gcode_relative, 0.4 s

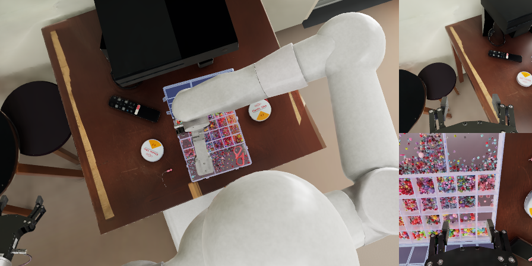R 313 10 45, 0 0 -100, 7 100 0, 59. L 256 433 284, 75 -30 -59, -37 -93 -1, 71. Camera 132 61 1108, 15 -6 -99, -36 -93 0

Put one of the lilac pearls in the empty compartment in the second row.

T1 G91 G1 X-0.2 Y0.4 Z-5.2 A0.0 B0.0 C-0.3 S0.0
